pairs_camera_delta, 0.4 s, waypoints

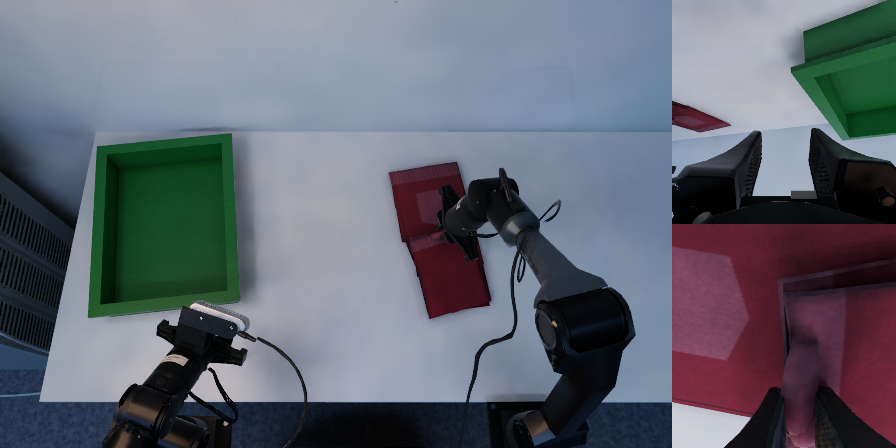R 216 16 1055, -15 27 95, 31 93 -21, 12. L -190 156 889, 23 -38 90, -94 -31 12, 33. Camera 1063, 0 -36 -93

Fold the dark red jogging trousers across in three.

R: position x=+0 y=+7 z=+16 rotation rx=-4.2 ry=+1.8 rz=-0.6 grip=-12 | L: position x=+0 y=+0 z=+0 grip=+1
